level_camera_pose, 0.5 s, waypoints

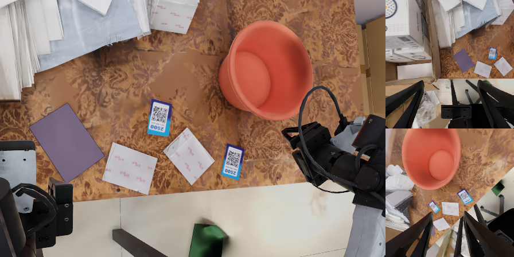R 499 613 57, 1 93 37, 62 29 -73, 58. L -20 548 -24, -3 88 47, 100 -1 7, 98. Camera 856, 40 91 11, 91 -41 0
R625653264501593537562529427058 L495637244497588547600499507098

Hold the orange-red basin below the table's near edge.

R635662273497594533505533406056
